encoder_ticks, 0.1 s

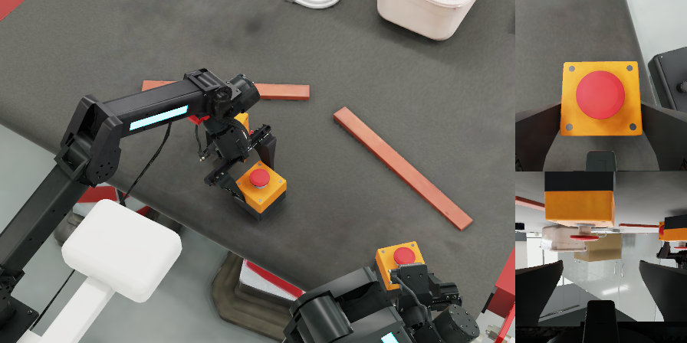R joints -34 115 47 29 -65 -39, 408 -332 103, 77 57 -30, -60 80 -3, 84. L joints -17 148 129 -62 30 -95, 475 2 54, -5 -53 -84, -97 22 -8, 77. Camera -297 -466 1350, 50 30 -81, 52 -86 0
1663,3354,2581,2380,1308,1606,84,1855,3728,3512,1345,2391,966,77

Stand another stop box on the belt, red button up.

1663,3354,2581,2380,1308,1606,84,1857,3737,3497,1345,2419,958,58
